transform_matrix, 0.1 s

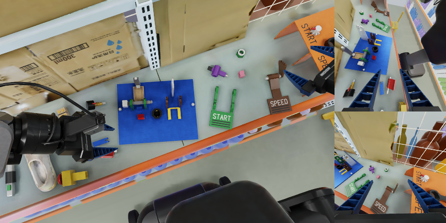R 338 -418 167, 75 30 -59, 37 -93 0, 101. L 310 132 139, -22 -69 -69, -97 10 21, 51. Camera 205 11 846, 18 -6 -98, -33 -94 0
right matrix: 0.545 0.373 0.751 0.338 0.221 -0.928 0.300 -0.418 0.808 0.003 -0.589 0.167; gripper: 0.101
left matrix: 0.077 -0.973 -0.217 0.310 -0.719 0.097 -0.688 0.132 0.690 0.209 -0.693 0.139; gripper: 0.051

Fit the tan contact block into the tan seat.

left matrix: 0.070 -0.970 -0.232 0.312 -0.726 0.110 -0.679 0.122 0.684 0.216 -0.697 0.136; gripper: 0.050
